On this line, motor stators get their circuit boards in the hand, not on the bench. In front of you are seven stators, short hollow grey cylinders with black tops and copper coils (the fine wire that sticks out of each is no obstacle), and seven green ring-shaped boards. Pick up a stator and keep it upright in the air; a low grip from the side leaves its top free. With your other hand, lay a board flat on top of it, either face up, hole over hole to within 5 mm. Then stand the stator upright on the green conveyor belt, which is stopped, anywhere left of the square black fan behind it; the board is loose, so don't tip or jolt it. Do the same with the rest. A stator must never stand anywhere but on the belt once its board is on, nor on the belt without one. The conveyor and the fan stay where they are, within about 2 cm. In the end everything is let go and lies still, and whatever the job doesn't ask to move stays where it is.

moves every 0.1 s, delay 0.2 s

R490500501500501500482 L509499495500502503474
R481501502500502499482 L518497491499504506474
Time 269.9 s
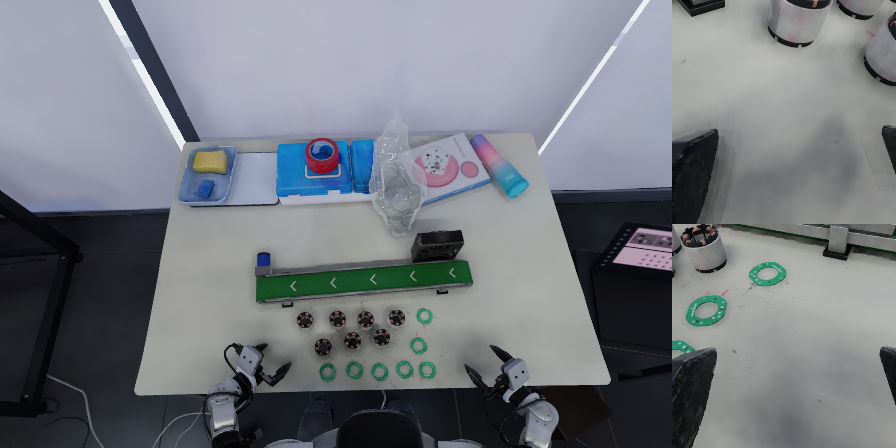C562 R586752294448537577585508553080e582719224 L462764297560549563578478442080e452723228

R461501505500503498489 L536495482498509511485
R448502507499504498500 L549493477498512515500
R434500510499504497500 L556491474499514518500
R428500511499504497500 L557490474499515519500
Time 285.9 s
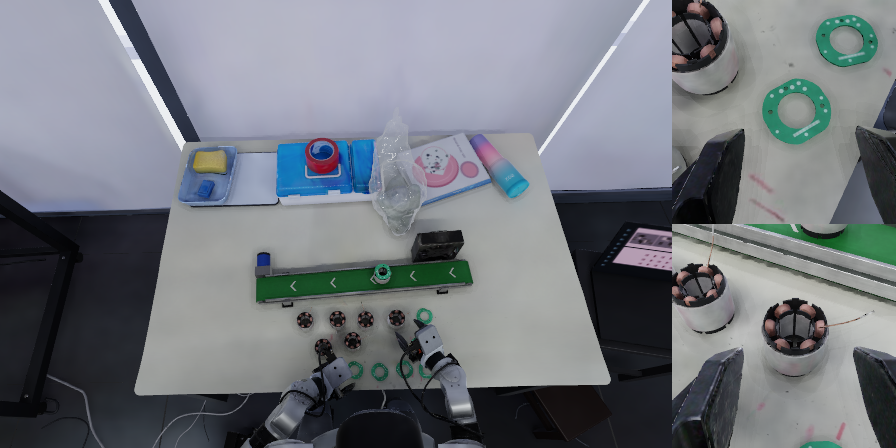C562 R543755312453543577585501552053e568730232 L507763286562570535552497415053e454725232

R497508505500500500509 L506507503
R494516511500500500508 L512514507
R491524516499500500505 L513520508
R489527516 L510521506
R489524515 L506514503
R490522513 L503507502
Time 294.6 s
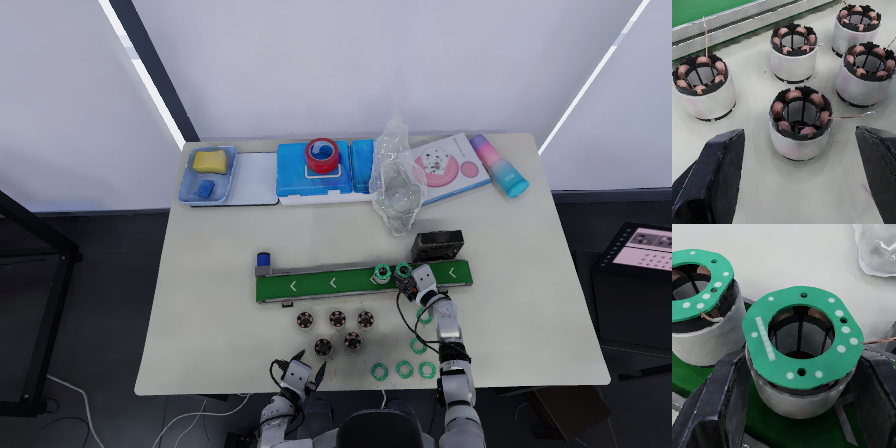C562 R543756350452543576585501553044e563721271 L486754294544543579588499452053e466723212

R502503499
R502503499
R502503499
R502503500
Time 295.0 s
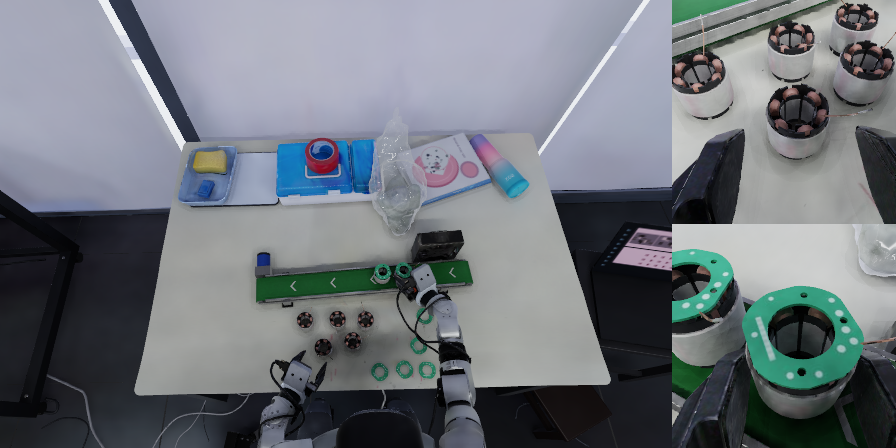C562 R543756350452543576585501553044e563721271 L486754294544543579588498452053e466723212

R501502500499500500514
R502502499499501500510
R505498491500500500507
R508489485
R509484470501497499500
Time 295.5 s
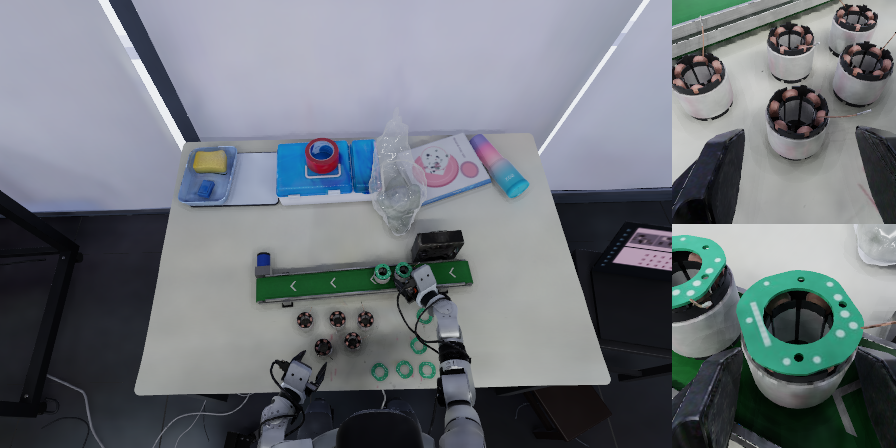C562 R544757349453545576585501552054e564721269 L486754294544543579588498452053e466723212

R507482458499494499500
R493488445498488497500
R479495439496483495500
R471503434494480493500
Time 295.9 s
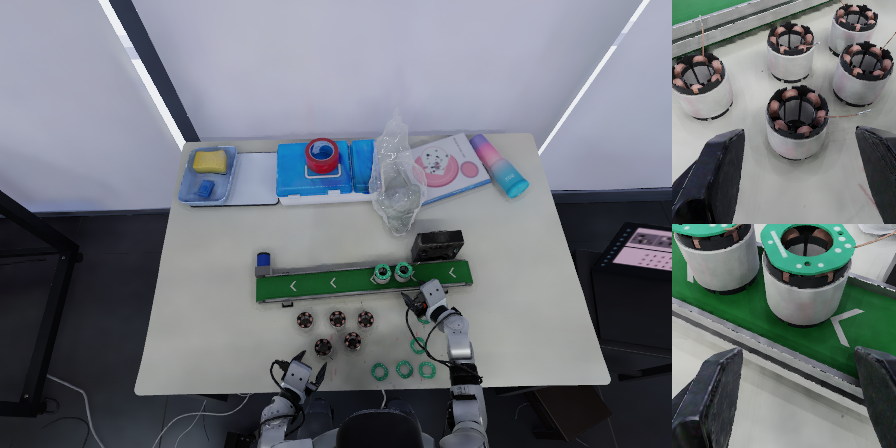C562 R549757339453548574585501553054e569726260 L486754294544543579588498452053e466723212

R470505433493479493500
R472507432493479492500
R473509431493480492500
R475508436494481493500
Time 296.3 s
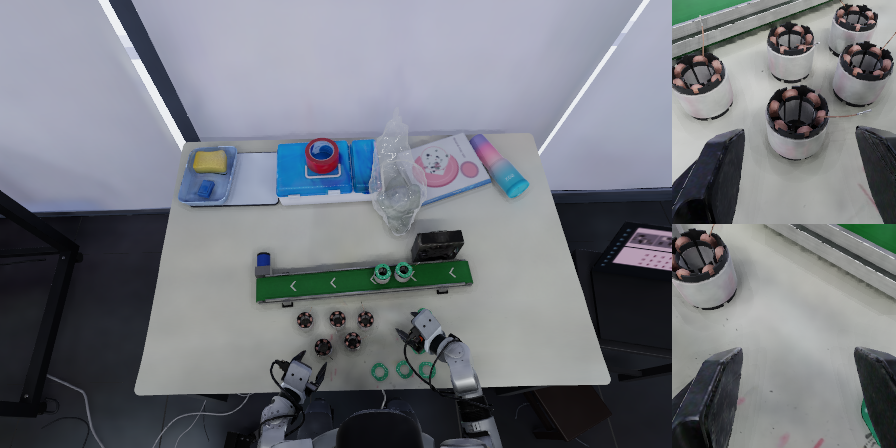C562 R542758313443558557570500571054e575727242 L486754294544543579588498452053e466723212

R476508440494482494500
R482506454495486495500
R486505464496490496500
R492503480497495498500
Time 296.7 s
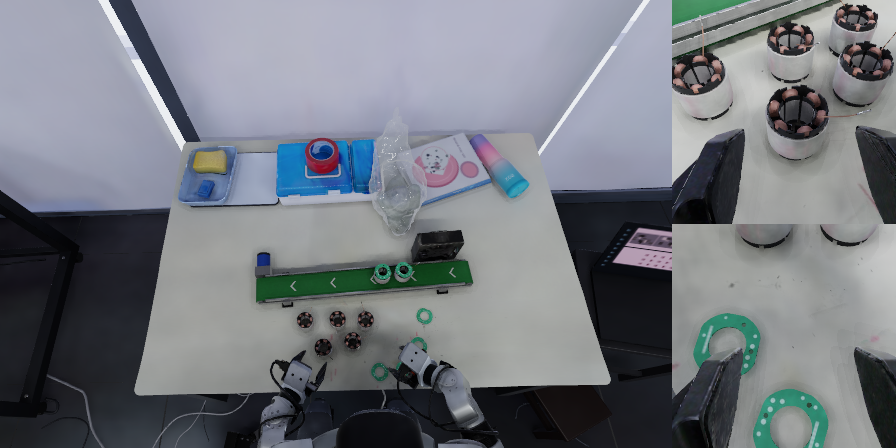C562 R535761294438567542556500583054e579725232 L486754294544543579588498452053e466723212

R497502489498497500500
R500502495
R500502496
R501502496
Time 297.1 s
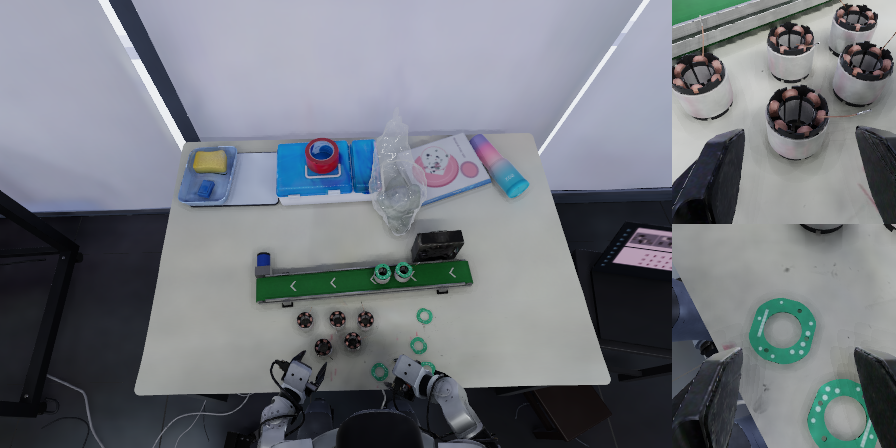C562 R532762286437570534548500588054e580723230 L486754294544543579588498452053e466723212

R501502496
R501502497
hold
hold
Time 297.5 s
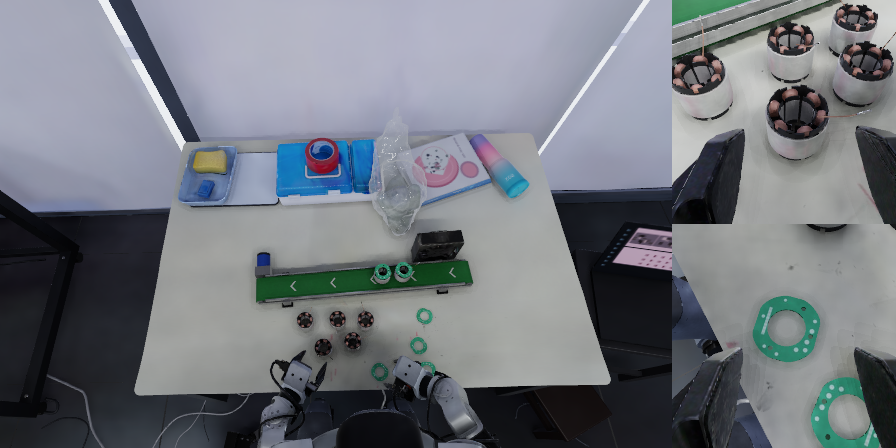C562 R532762285437570534548501588054e580723229 L486754294544543579588498452053e466723212

hold
hold
R493506502 L502507503500500500508
R485511504 L504514507500500500508
R482516504 L507523511500500500505
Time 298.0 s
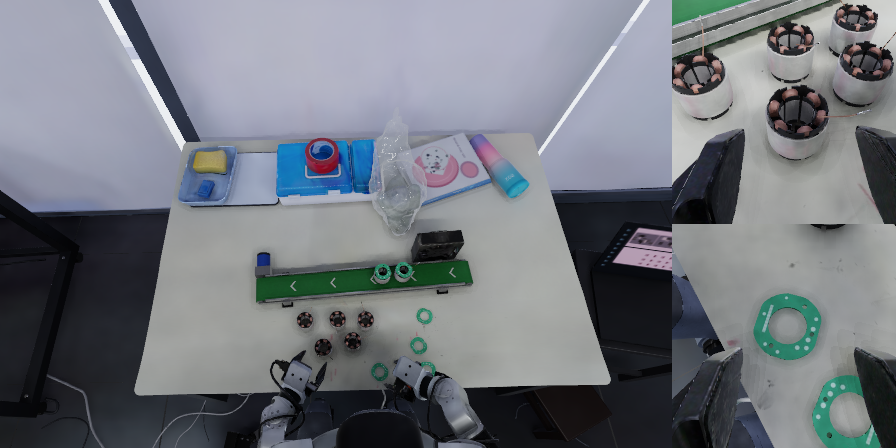C562 R532763285437570533548501588054e579723229 L486754294544543579588498452055e466723212

R486519502 L509525513
R492514500 L510523513
R495507500 L509520513
R496501500 L508516512
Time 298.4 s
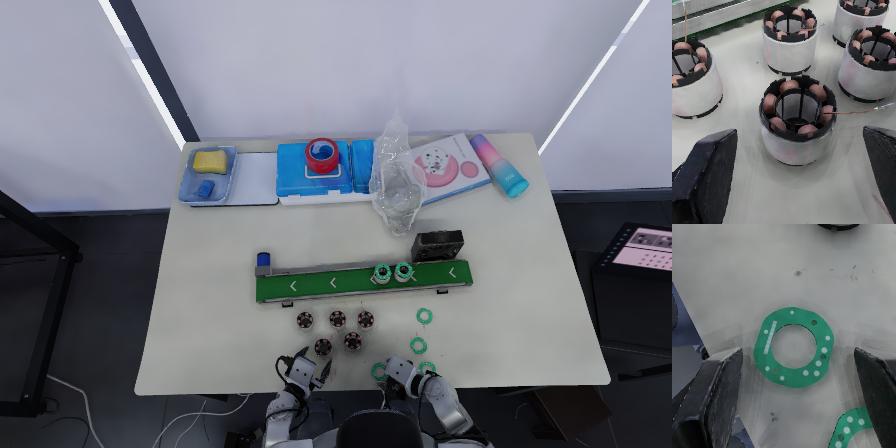C562 R528767286437570534548502588054e577726231 L488760297545543579587498451061e467726216

R497500500 L508515511
R497500499 L506510507
R497500499 L504505503
R498500500 L502501501
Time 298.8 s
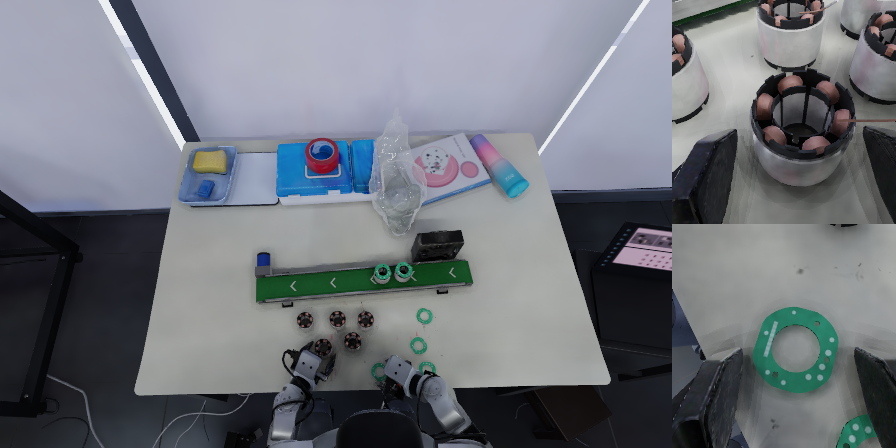C562 R527769286437570533548501588054e576726232 L491766301545543578587498451061e469729221

L502499502
L502499502
L502499502
hold
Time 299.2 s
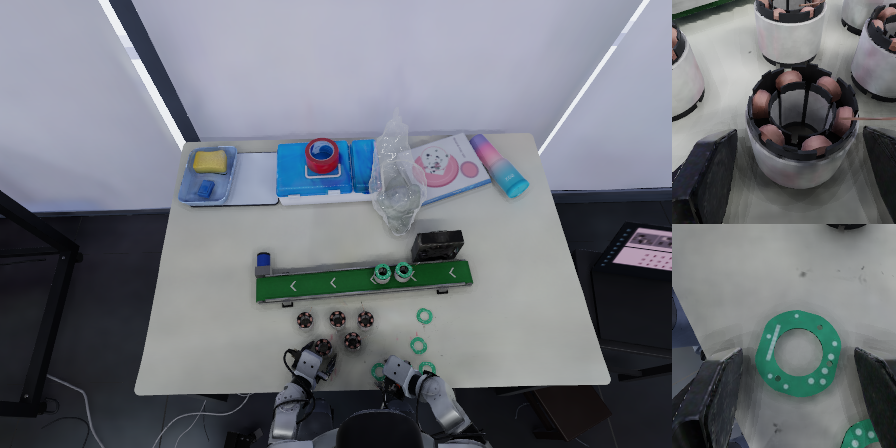C562 R527769286437570533548501588054e576726232 L491767301545544578587498451061e469729222

hold
hold
hold
R500500500500501500477 L500500500500500500472
R500500500500501500478 L500500500500500500472
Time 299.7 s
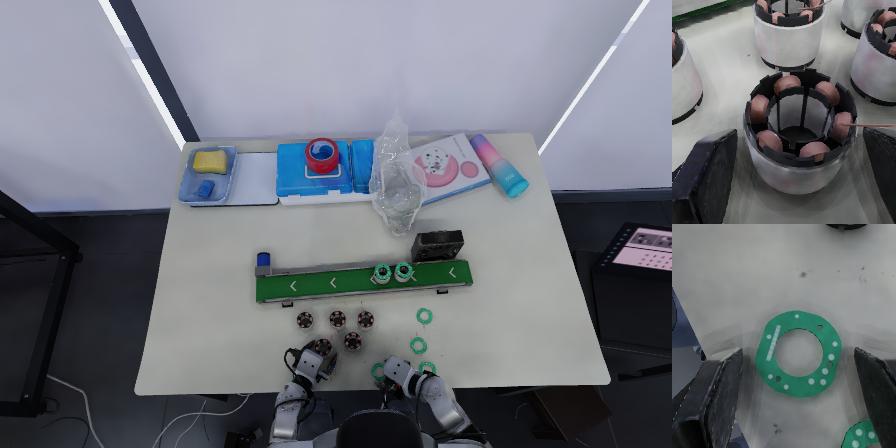C562 R527769286437570533548501588054e576726232 L492767302545543578587498451061e470730222

R500500500500500500487 L500500500500500500483
R500500499500500499492 L500500499499500500491
R500500499500500499492 L500500499499500500491
R500500499500500500492 L500500500500500500491
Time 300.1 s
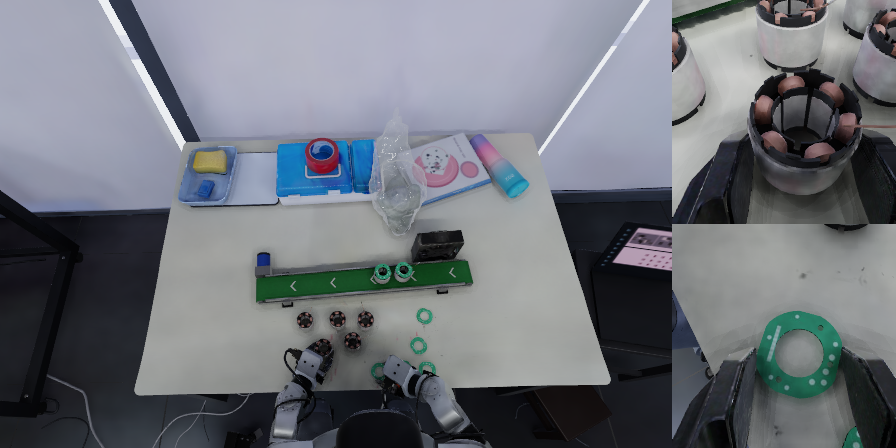C562 R527769286437570533548501588041e576726232 L491767302544543579588498452043e470730222

R501490500 L500489499
R501479500 L500478499
R496464513500499500490 L504459506500501500490
R489455526500498500490 L507445516502502499490
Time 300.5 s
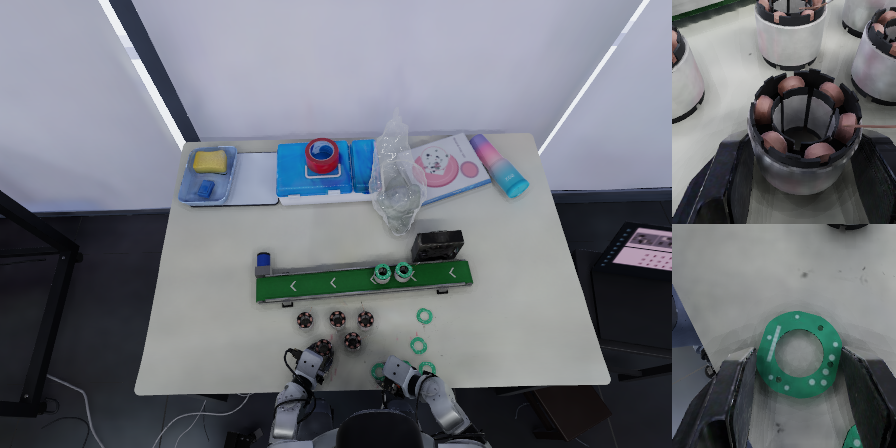C562 R527767286437571533548501588041e576726233 L492766301544544578588498452043e469730222

R481452540500497500490 L518460534501505499490
R477456544498497501490 L527482547500508499490
R477463544497497500490 L525500542498507500490
R480469541495497499490 L519509528497505500490
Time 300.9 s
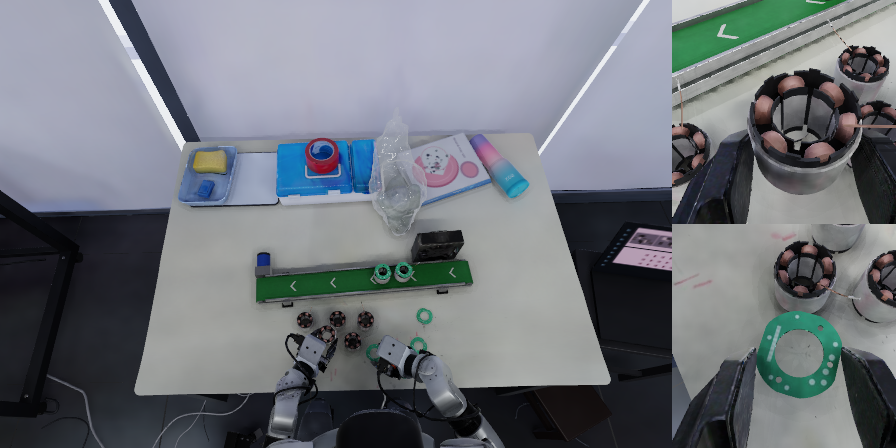C562 R522751297436569534544498590041e574726247 L495751310548542577585499448043e468731227

R486478531495498499490 L509506513
R490485524496499500490 L504501507
R495493512 L501496504
R497495507 L501495504
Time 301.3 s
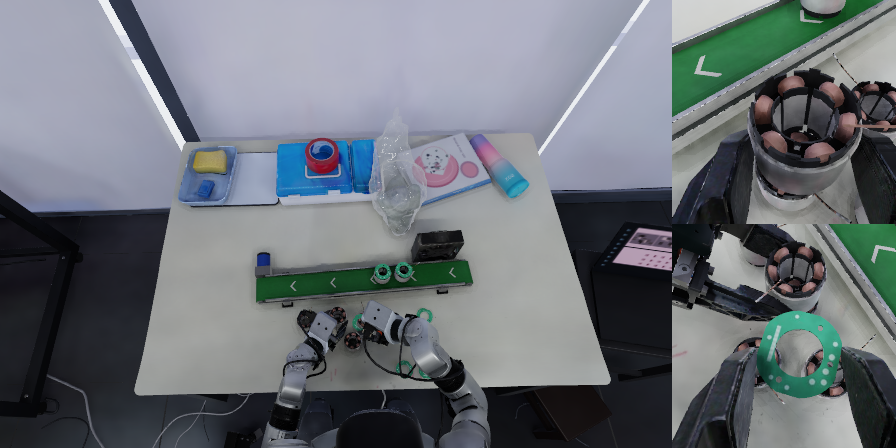C562 R514740311435570529540499591040e568721267 L501754319552545573582497443043e469733241

R499496503 L501494504
R499496503 L501495503
R499495503 L500496502
R499495504 L500497502
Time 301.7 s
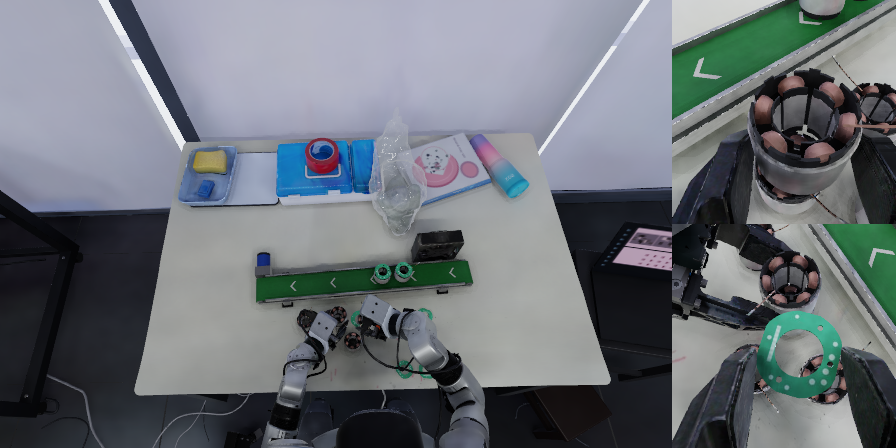C562 R514739312435571528541502591040e566720270 L501753320552545573582497443043e469733241

R499496503 L500498501
R500498502
R500499501
R500498502
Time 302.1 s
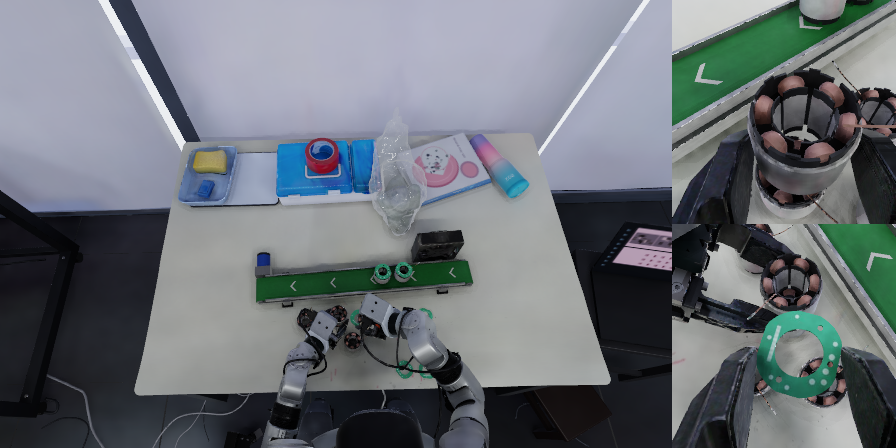C562 R513739313435571528540501592040e566720270 L501753320552544573582498443043e469733241

hold
hold
hold
hold
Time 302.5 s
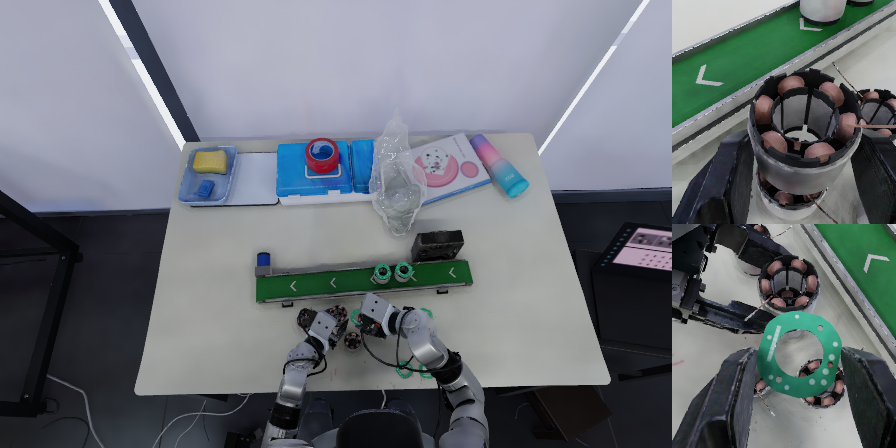C562 R513738313435570528541501591040e566720271 L501753320552544573582498443043e469733241

R490502503
R480503507
R471506511
R469510513
R478515511
